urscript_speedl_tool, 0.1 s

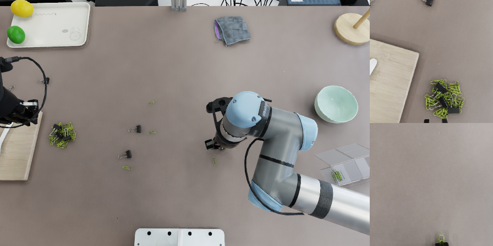R 129 770 195, 1 100 0, 97 -1 26, 7. L -440 642 237, 0 100 0, 97 0 26, 18. Camera 785, 1 94 34, 100 -1 0

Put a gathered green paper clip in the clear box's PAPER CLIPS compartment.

speedl(in_tool([-0.068, 0.118, -0.174, 0.00, 0.00, 0.00]), a=5) # right
rq_move(236) # right
speedl(in_tool([0.000, 0.000, 0.000, 0.00, 0.00, 0.00]), a=5) # left
rq_move(204) # left
